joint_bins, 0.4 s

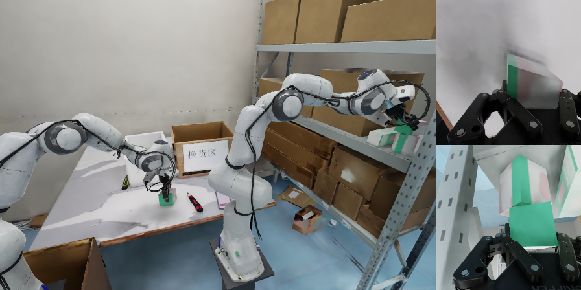R joints -53 20 -44 -89 2 152 16, -29 -1196 495, -22 -73 -65, 96 -29 1, 59. L joints -37 39 -17 -101 16 138 42, 406 -142 41, 1 0 -100, 96 -27 1, 63. Camera -607 -98 808, 86 -29 -41, -32 -95 0

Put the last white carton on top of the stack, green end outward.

127 127 129 126 130 130 126 73 128 128 128 128 128 128 128 87
